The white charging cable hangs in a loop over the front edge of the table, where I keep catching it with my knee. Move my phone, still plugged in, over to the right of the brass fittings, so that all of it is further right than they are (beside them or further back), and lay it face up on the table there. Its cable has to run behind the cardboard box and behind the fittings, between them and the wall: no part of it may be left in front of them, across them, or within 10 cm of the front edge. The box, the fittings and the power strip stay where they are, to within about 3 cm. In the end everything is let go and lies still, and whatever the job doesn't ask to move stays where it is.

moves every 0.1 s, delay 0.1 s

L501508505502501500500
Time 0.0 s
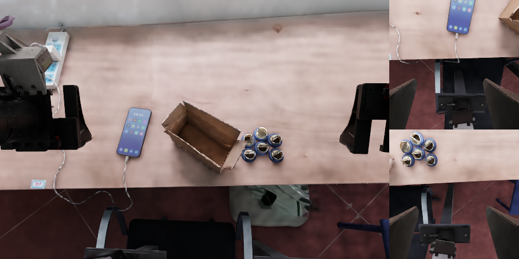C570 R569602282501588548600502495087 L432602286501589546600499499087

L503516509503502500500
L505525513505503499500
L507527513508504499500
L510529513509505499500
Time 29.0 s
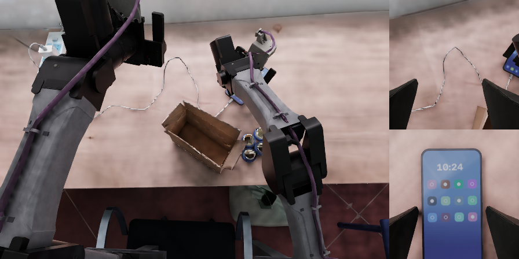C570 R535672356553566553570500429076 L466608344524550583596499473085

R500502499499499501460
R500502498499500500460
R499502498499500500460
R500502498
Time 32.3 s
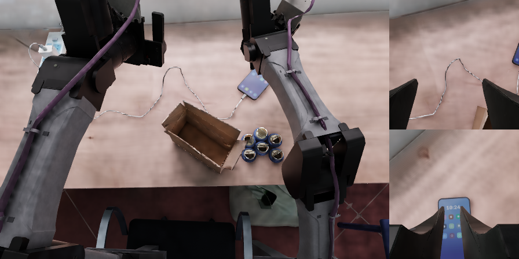C570 R556638368561546564571504429000 L466608344524550583596499473085

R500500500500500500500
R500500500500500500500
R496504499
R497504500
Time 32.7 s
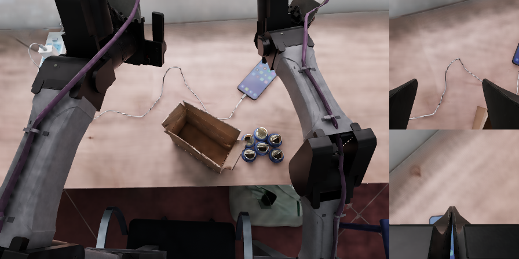C570 R561636369564544564570503428000 L466608344524550583596499473085

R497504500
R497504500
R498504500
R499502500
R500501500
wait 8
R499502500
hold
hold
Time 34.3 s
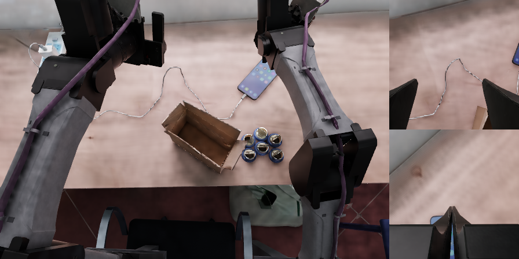C570 R561635369563544564570504429000 L466608344524550583596499473085

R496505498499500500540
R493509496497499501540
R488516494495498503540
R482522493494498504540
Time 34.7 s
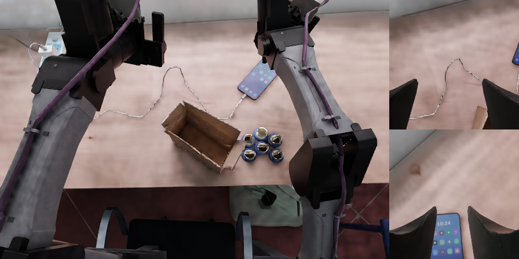C570 R561637368563546563570502429046 L466608344524550583596499473085

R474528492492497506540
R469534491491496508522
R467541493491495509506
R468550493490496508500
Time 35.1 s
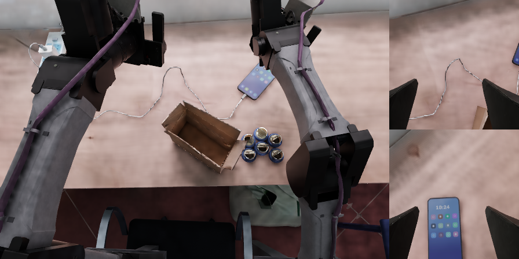C570 R554640364557555562573501432086 L466608344524550583596499473085

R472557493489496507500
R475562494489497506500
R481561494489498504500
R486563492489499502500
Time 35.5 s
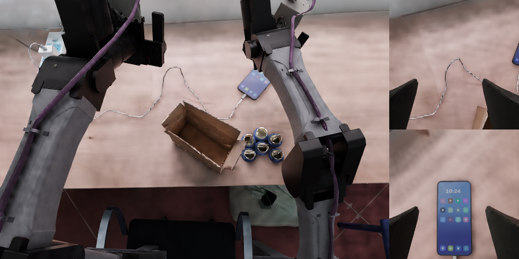C570 R547646364550560562575504434086 L466608344524550583596499473085

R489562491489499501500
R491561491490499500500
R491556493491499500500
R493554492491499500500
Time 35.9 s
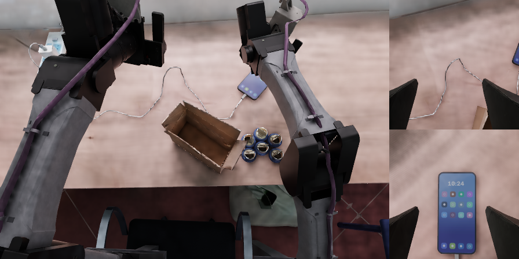C570 R545652363549563560576504435086 L466608344524550583596499473085

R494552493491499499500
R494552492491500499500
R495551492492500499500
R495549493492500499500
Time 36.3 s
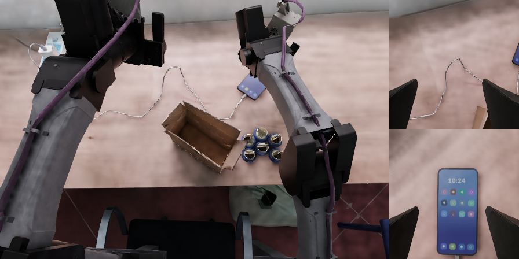C570 R545654363548564560576504435086 L466608344524550583596499473085

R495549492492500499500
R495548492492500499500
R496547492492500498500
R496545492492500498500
